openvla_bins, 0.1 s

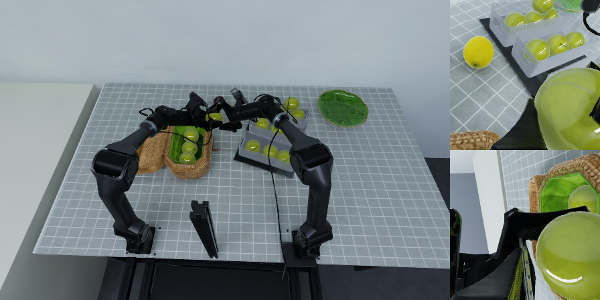R -36 -121 921, -84 13 53, 51 54 66, 91. L -40 -121 932, 78 -3 62, 54 53 -65, 61. Camera 934, -1 -52 -86

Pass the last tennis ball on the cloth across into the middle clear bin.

128 128 128 128 128 128 226 128 128 128 128 128 128 77
